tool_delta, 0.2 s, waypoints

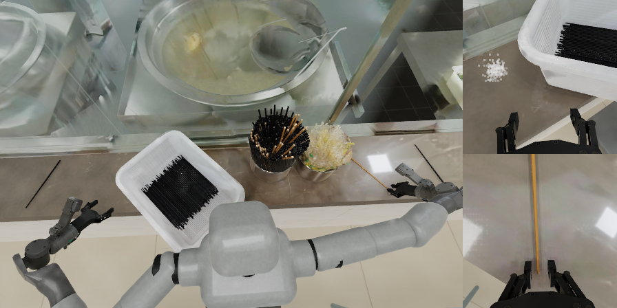R 746 1086 358, -19 90 40, 77 -12 63, 22. L -539 938 239, 31 59 74, 92 1 -39, 72. Camera 1112, -2 89 45, 100 2 0

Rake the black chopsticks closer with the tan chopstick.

R501500501500500500499
